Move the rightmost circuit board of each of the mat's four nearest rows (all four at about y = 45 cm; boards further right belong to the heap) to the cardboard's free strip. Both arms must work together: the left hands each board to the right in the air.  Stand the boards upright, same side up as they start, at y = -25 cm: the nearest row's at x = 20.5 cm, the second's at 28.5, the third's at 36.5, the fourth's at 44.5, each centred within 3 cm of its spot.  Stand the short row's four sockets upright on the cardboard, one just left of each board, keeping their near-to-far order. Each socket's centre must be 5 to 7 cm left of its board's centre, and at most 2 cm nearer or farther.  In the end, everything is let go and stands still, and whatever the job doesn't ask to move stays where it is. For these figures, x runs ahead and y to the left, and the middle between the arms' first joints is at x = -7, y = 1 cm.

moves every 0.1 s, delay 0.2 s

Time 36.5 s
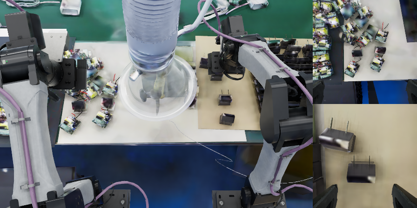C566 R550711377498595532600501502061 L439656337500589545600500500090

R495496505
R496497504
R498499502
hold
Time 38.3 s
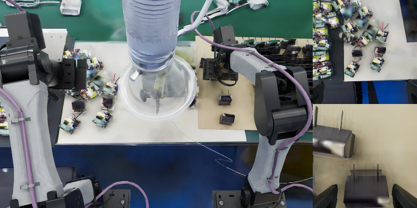C566 R548722378500595533600500498061 L439656337500589545600500500090

R501505498
R501505498
R501505497500500500472
R501504497499500500472
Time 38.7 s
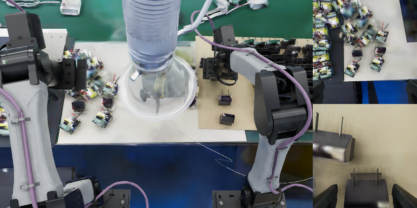C566 R548722379501594534600500498061 L439656337500589545600500500090

R501502498500500500484
R501501499500500500493
R501500499500500500493
R500500499500500500493
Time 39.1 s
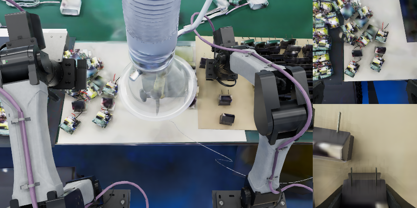C566 R549723378501594534600500498040 L439656337500589545600500500090

R502492498
R503484498
R512481491500498500490
R521477484500497500490
R519484484500496500504
R516491489501496501500
R505497496501496501490
R500499499502496501490
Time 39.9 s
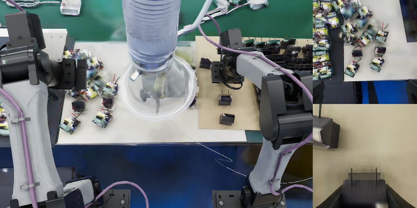C566 R554722374502595532600499498040 L439656337500589545600500500090

R498496504503497502504
R498497504503498502500
R497499504502498502490
R497501503502498502490
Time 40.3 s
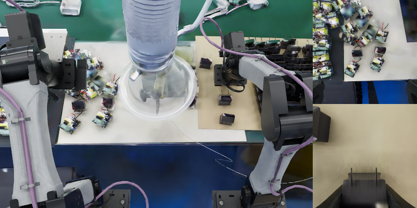C566 R555723373502595532600498499040 L439656337500589545600500500090

R498501502502498502504
R498500502
R498500501501498502490 L496504499498495499470
R498500501 L492509499496490499470
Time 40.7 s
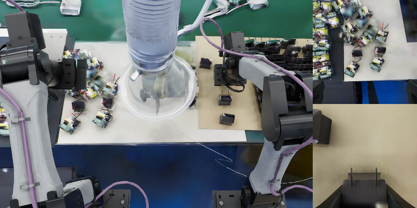C566 R555723373502594533600498499040 L439656337500589545600500500090

R498500500500498501516 L482520497490478498483
R498500500500498501516 L474530495485468498500
R498492500500498501512 L466541492481458495500
R499482501 L461545489479452494500
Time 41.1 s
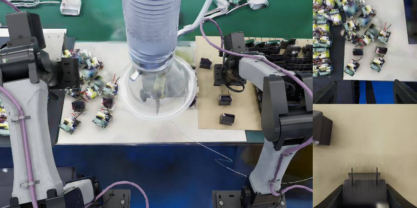C566 R555723373501594534600499500049 L438658337497591542600499510060

R500464501 L460544486480449492500
R500447502 L461543486480448490500
R498442507502495500500 L463543485482448488500
R497446508502491500500 L465543484483449486500
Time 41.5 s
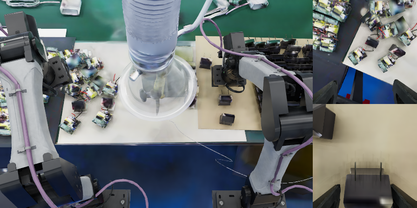C566 R554722372500595531600500501055 L427670336490597520586498551060

R493466508499479500494 L467542485485449484500
R490483507496470499494 L470541486487449481500
R486492511494460499500 L473540488490450479500
R482500514493454498500 L474538491493451479500
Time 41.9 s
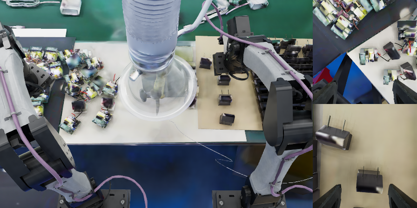C566 R553709377496594534599499513051 L413684333498600501549500587060

R480502514493450497500 L477534495497456481500
R480501513493448497500 L480531498499461483500
R480499512494447497500 L483535500501467485500
R479499510494446496500 L485540500501471486500
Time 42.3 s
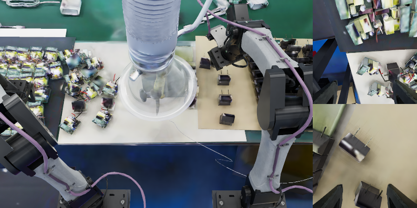C566 R547710385485596524582499557050 L401697329519598499498501600060

R480500505493448496500 L491539498500479489500
R481500502493450495500 L495535499499486491500
R482500495492459496500 L499527500499492494500
R485500489492467497500 L500523500499495495500
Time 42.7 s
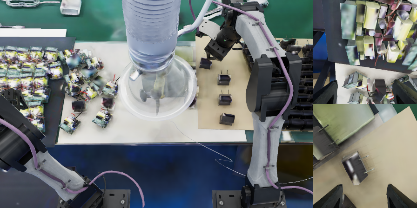C566 R544710394481597516551496586050 L396707329527596506476500597060

R490499482492479499500 L502517497498496495500
R495498482493488500500 L504512495498497495500
R496498484494494501500 L505507494497497496500
R496497488495496501500 L507506493497498495500
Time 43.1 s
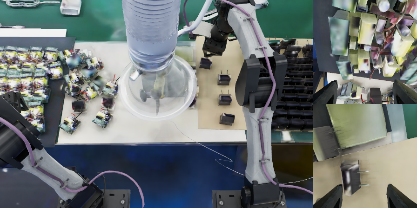C566 R540711396481598509523496597050 L394712331527596509473499596060

R496497490496498501500 L507505492497498495500
R496497491496498501500 L508505492496498495500
R496497493497499501500 L507505493496498495500
R497498495 L506504494497499496500
